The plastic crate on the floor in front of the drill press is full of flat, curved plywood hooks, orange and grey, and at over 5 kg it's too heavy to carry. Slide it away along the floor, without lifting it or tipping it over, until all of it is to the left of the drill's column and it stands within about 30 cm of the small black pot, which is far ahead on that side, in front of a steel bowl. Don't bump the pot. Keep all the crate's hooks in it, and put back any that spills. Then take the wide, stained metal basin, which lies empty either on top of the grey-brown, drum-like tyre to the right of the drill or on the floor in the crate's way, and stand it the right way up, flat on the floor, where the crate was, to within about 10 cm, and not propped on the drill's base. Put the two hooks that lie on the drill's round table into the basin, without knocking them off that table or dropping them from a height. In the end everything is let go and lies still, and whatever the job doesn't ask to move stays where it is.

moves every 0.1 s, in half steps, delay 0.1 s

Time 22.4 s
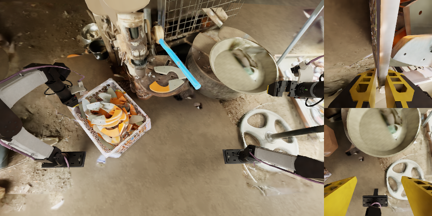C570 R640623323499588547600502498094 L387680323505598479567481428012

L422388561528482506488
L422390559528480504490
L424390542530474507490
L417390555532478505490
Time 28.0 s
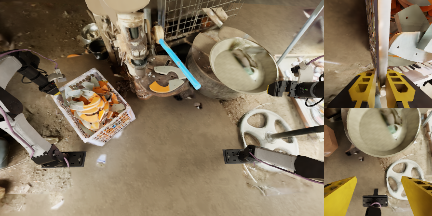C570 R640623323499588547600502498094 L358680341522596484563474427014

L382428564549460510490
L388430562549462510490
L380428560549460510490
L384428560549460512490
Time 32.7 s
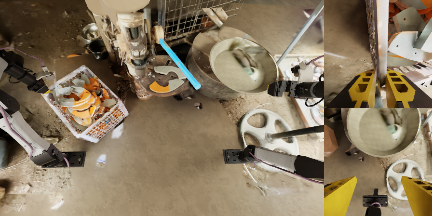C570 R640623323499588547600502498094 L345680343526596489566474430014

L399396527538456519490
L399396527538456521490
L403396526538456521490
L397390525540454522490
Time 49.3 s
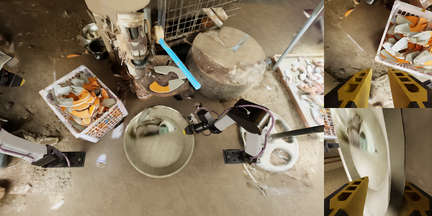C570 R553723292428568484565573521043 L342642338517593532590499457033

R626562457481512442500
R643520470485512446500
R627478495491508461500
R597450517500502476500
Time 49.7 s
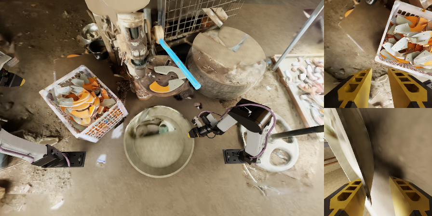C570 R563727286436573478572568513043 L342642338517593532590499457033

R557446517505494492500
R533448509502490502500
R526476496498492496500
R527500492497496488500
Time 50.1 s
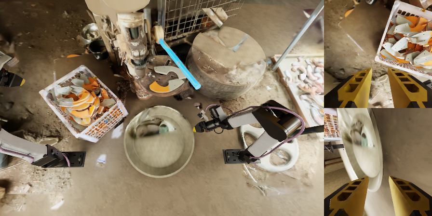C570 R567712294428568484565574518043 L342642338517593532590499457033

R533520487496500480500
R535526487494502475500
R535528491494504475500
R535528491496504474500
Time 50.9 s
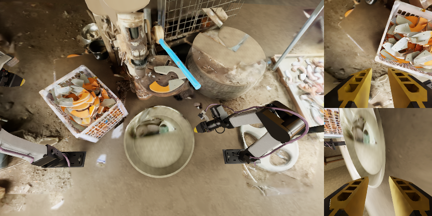C570 R569711292430568480566573518043 L342642338517593532590499457033

R512512503501502490500
R506506503503502494500
hold
hold
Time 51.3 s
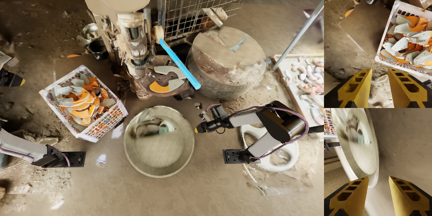C570 R571713292433572481570569517043 L342642338517593532590499457033

hold
hold
hold
R491456507504496504500
R484412517510490505500
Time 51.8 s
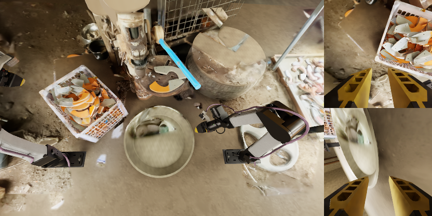C570 R571712292434573482570569517043 L342642338517593532590499457033

R473378532517482510507
R466370539523474510507
R471388532522468506508
R476404520520464504500
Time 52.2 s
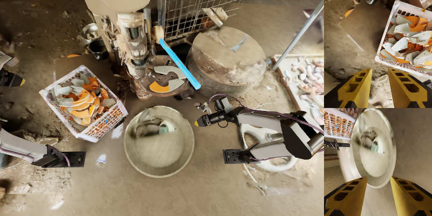C570 R566695301430570489565570531049 L342642338517593532590499457033

R476410518522462506506
R472406520525462508500
R470402521527460510505
R466398525529460513500
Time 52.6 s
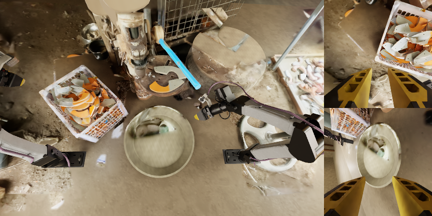C570 R561677309429570489555564553057 L342642338517593532590499457033

R464398525531460513506
R464404523531462513500
R466414521529462511506
R464420523527464510500
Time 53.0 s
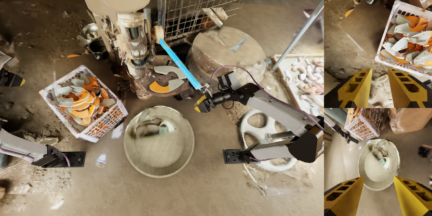C570 R556660317426567493542554572063 L342642338517593532590499457033

R464424525527464510505
R462422525529464511500
R460422523531464511500
R460424523531464513500
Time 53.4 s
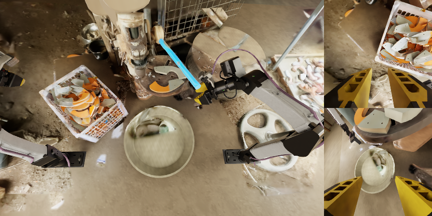C570 R551644324424565495528540587069 L342642338517593532590499457033

R458428522531464513500
R456434524529466513500
R452442524529464513500
R448450522529464513500
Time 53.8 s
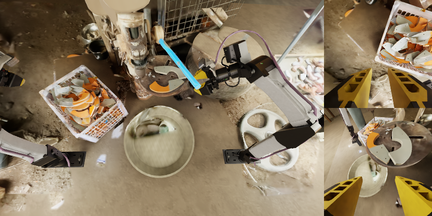C570 R545627332420559498511518598069 L342642338517593532590499457033

R453478514519466512500
R461504505509472509500
R468520499500476504500
R470522499498480504500
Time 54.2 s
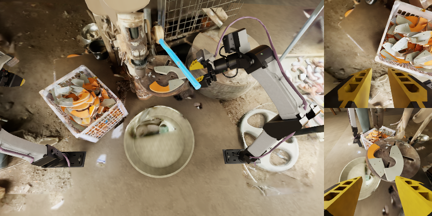C570 R540620336417555497499503600069 L342642338517593532590499457033

R470516499499480506500
R472516498497482506500
R470514499497482506500
R474514498497484506500
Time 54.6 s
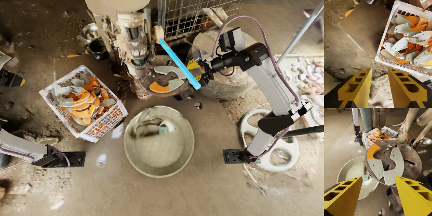C570 R537621337417555493492500600069 L342642338517593532590499457033

R478516494494488503500
R485518491492490503500
R485516493492492503500
R485516493492492503500
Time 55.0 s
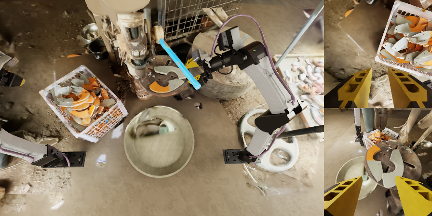C570 R536621338416554491489498599069 L342642338517593532590499457033

R484516495492492501500
R486516495492494501500
R490512497494496501500
R498504496
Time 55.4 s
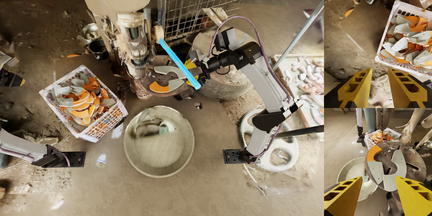C570 R534623337416553488486501599069 L342642338517593532590499457033

hold
hold
hold
hold
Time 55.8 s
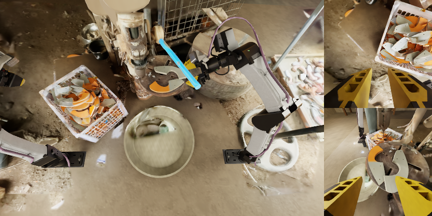C570 R534623337416552486485502599069 L342642338517593532590499457033

hold
R502496502
R502494502
R502494502
R500494504502516498500
R499494508503532494500
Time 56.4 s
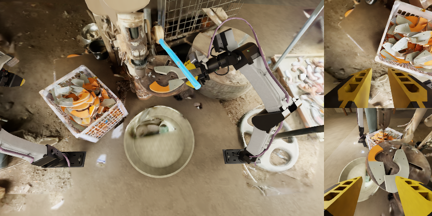C570 R534624337416552486485503599069 L342642338517593532590499457033

R501490512505548492500
R496468518512556495500
R498460528514560495500
R497462536514564495500
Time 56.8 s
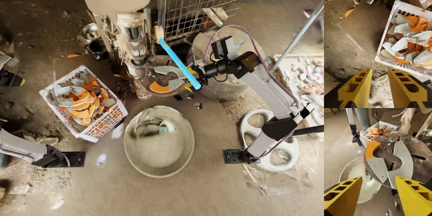C570 R534628335418557495500508600069 L342642338517593532590499457033

R500472542510568495500
R502482542507570495500
R506480541505570494500
R508474541507570495500
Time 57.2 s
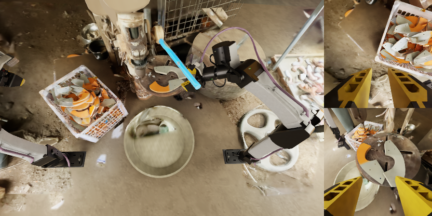C570 R533627336424562520529505596069 L342642338517593532590499457033

R513472537507570495496
R515470535506570497500
R517466536506572497500
R519462536508572499500
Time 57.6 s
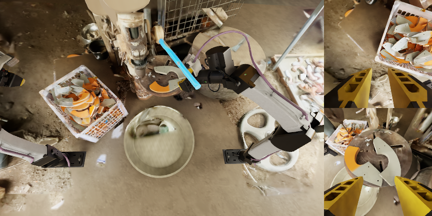C570 R532628338435566537551504586066 L342642338517593532590499457033

R519462536506572499500
R519478536502572496500
R519496536499572492500
R521510534495572490500
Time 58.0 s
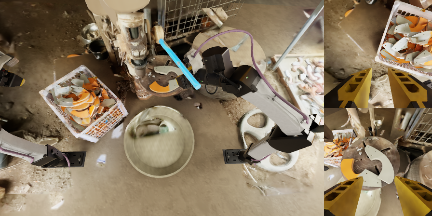C570 R531622340449565556576503565066 L342642338517593532590499457033

R524514528497556490500
R528510521501540492500
R531506517503526492500
R521498516504518496500
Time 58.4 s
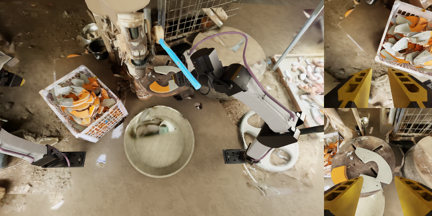C570 R532624342464569562588502548066 L342642338517593532590499457033

R515494515506514497500
R513492515506512497500
R509492513506510499500
R505494510506506499500
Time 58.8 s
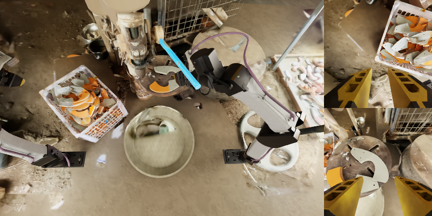C570 R533623343468569565590501544066 L342642338517593532590499457033

R501502506
R498502504
R496504502
R494504501
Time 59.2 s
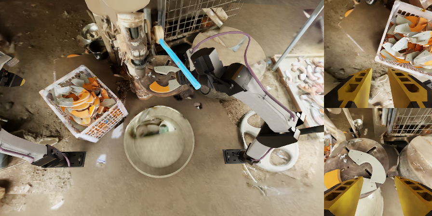C570 R535623344470568567591499541066 L342642338517593532590499457033

R494504499
R496502500
R496502500
R498504500
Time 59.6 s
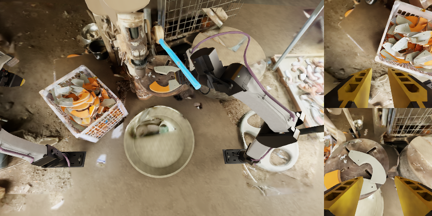C570 R534623344470568567591500541066 L342642338517593532590499457033

R498504498
R498506498
R498504498
hold
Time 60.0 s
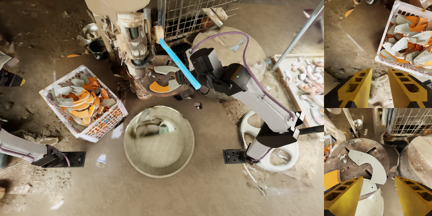C570 R534623344470568567591500542066 L342642338517593532590499457033

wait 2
R493516515
R487536533
R487552535
R489560529
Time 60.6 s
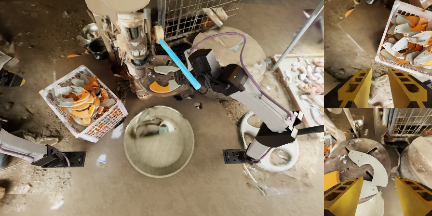C570 R532626346469568567591499542066 L342642338517593532590499457033

R498546520
R499524514
R501508508502500504460
R508506501498500500460
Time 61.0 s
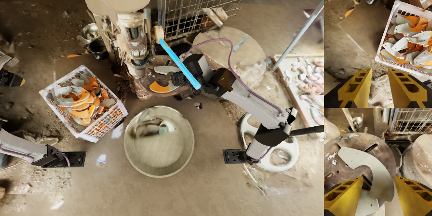C570 R530634349469567567591500542056 L342642338517593532590499457033

R514502497496500498460
R514502497496500498460
R514502497496500498460
R514502497496500498460
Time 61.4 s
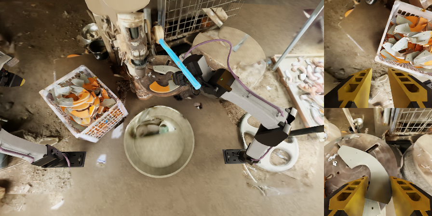C570 R530634349468567567591500542044 L342642338517593532590499457033

R514488497
R514472497
R520440484
R520412474
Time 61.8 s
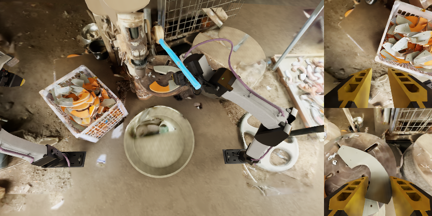C570 R531633349469568566590500543044 L342642338517593532590499457033

R510428479
R507462489
R503500494
R498506496
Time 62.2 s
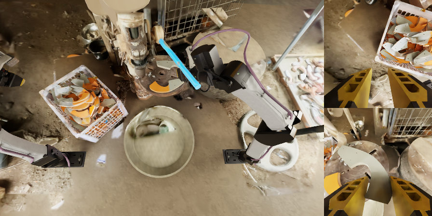C570 R534622347468567567590501543044 L342642338517593532590499457033

R494498501
R492494503
R490494503
R492490501
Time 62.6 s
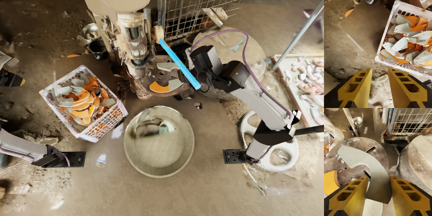C570 R534624346470570565590499543044 L342642338517593532590499457033

R496488500
R500488502
R502490504
R502490504
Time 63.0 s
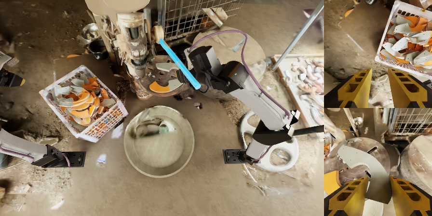C570 R533624346469569565590500543044 L342642338517593532590499457033

R502492504
R500496502
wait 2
R514492477
R530484450
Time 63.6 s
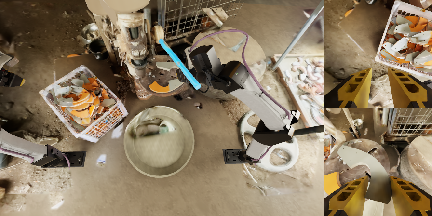C570 R533623346470569566591500542044 L342642338517593532590499457033

R547478428
R542460433
R538450431507498509490
R538462429505500507490
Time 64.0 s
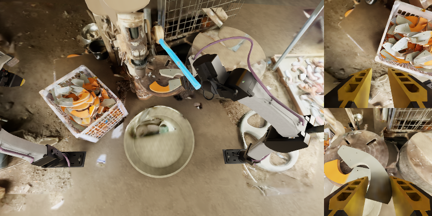C570 R538623337470570565590499543044 L342642338517593532590499457033

R540482415
R530488432500498500490
R528496430
R529508426500498500490
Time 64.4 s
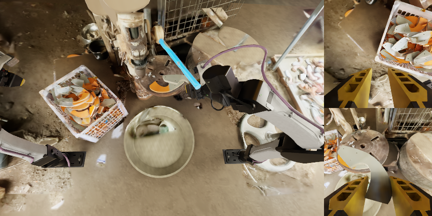C570 R541620327467568566590500545044 L342642338517593532590499457033

R528518412
R520508430
R511510439502498502490
R505526440502498502490
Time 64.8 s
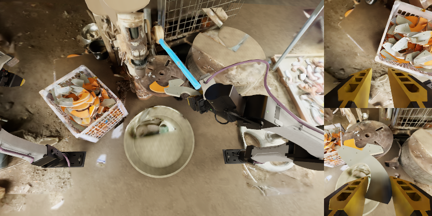C570 R543622313466569564588500547044 L342642338517593532590499457033

R502544430502496500490
R501532442
R496532453502498504490
R492534459503500506490
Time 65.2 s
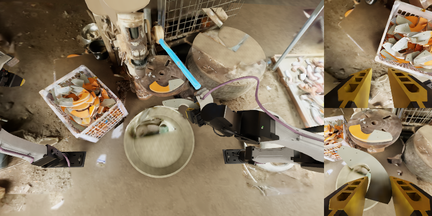C570 R541630303464570562586498551044 L342642338517593532590499457033

R486550453504498504490
R489540461
R487542467502498504490
R482548472504498504490
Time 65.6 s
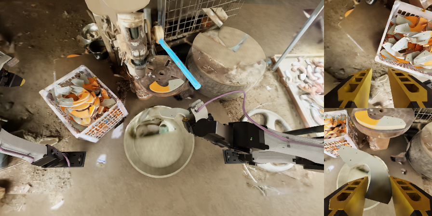C570 R538638295462569561584499554044 L342642338517593532590499457033

R479564466502496502490
R482554472
R478560476502496502490
R476570480502496500490
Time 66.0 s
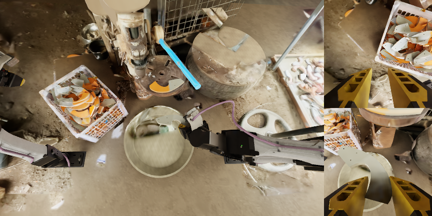C570 R535645290459569560583500556044 L342642338517593532590499457033

R472586473502494498490
R478572478
R476570480502496500490
R475570484502496502490
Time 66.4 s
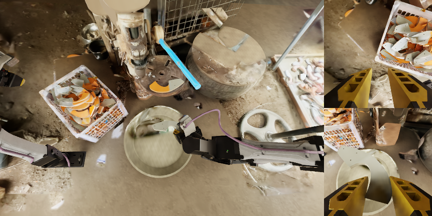C570 R531655286457569559581500559044 L342642338517593532590499457033

R472582481502496500490
R479572484
R479574482502496498490
R479574484502494500490
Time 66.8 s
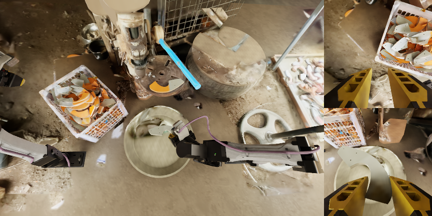C570 R525667283455569557579500562044 L342642338517593532590499457033

R477586482502494500490
R485574485502494498490
R485574485502494498490
R481574484502494500490
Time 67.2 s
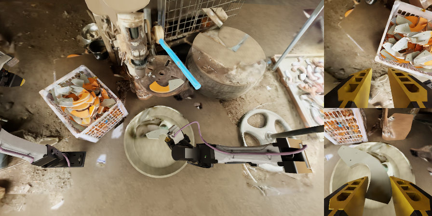C570 R522678280453568556577500563044 L342642338517593532590499457033

R477586482502492498490
R487578485502494496490
R489578485502494496490
R487578485502492498490
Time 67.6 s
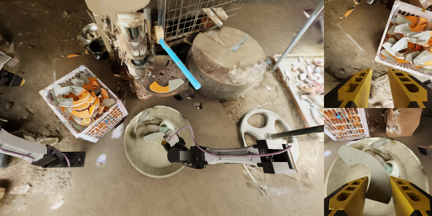C570 R518689278452568555576501565044 L342642338517593532590499457033

R483588484502492498490
R493578485503492494490
R493578485503492494490
R489578485502492496490
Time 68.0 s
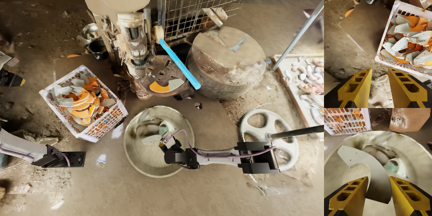C570 R514701276450568554574501567044 L342642338517593532590499457033

R485590483500490498490
R489574485500492496490
R487566487500492498490
R481554486500492502490
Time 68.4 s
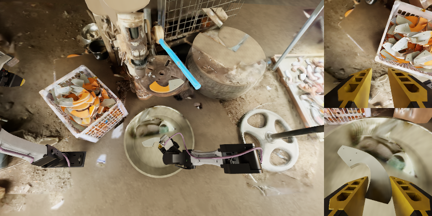C570 R514713274451569554573499568044 L342642338517593532590499457033

R479556484500492502490
R489558485500492498490
R495550486500492496490
R497538490500492498490
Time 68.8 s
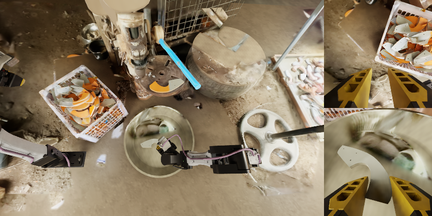C570 R511722273449567553572500569044 L342642338517593532590499457033

R499532490500494498490
R501530492500494496490
R503532492498494496490
R505532492499494494490
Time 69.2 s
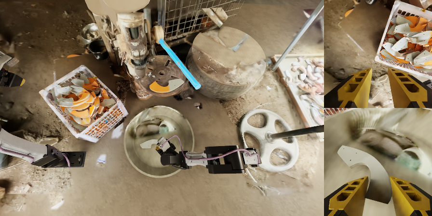C570 R510725273448567553572501570044 L342642338517593532590499457033

R507534491499494494490
R507534491499494494490
R507530491499494494490
R507524491499494494522
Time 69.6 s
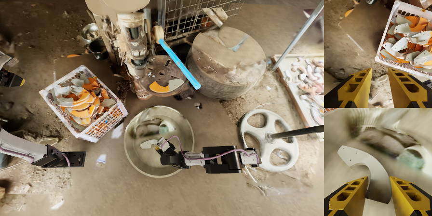C570 R510727273447566553572501570044 L342642338517593532590499457033

R507518491499494494522
R507516491499494494520
R511520491499494492500
R511520491499494490500
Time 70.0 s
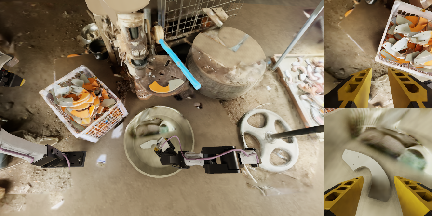C570 R509728273446566553572502570065 L342642338517593532590499457033

R511520493499494490500
R510518495499496492500
R510514497501498494500
R508508499
